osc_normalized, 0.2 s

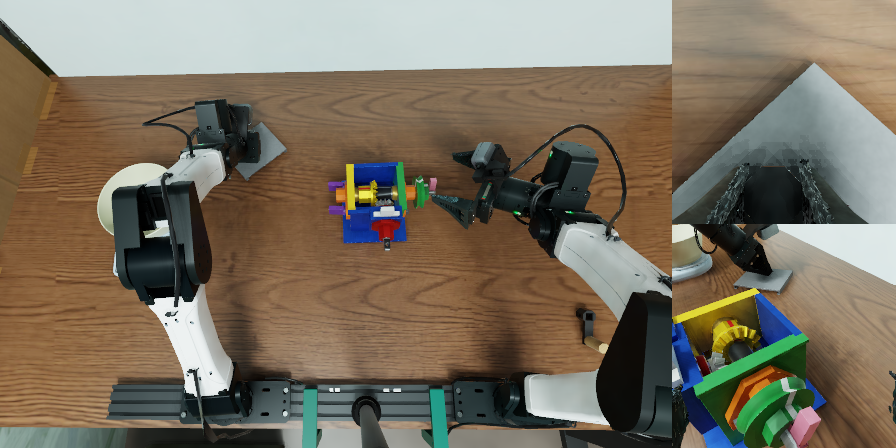R 380 -143 173, 46 85 -28, 88 -48 -2, 92. L 554 275 30, 64 -5 -77, -8 -100 0, 20. Camera 68 33 799, 34 4 -94, 0 -100 -4

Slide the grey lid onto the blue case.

[0.000, 0.000, 0.000, 0.000, 0.000, 0.000, -0.99, 0.003, -0.050, 0.115, -0.001, -0.003, -0.036, 1.00]
